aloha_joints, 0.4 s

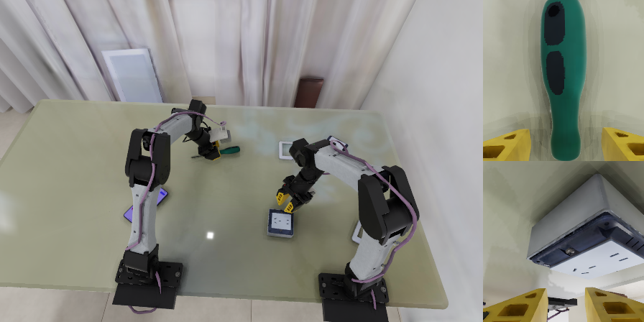R joints 26 106 72 -66 -32 73, 225 -101 80, -37 41 -84, -76 -65 1, 23. L joints -10 133 102 -48 27 63, 466 155 28, 10 -48 -87, -97 -24 2, 44. Camera -128 18 895, 54 4 -84, 7 -100 0
[-0.170, 2.319, 1.784, -0.830, 0.473, 1.103, 0.46, 0.459, 1.856, 1.261, -1.147, -0.558, 1.271, 0.25]

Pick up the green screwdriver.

[-0.167, 2.324, 1.753, -0.793, 0.469, 1.103, 0.47, 0.459, 1.856, 1.261, -1.147, -0.558, 1.271, 0.25]
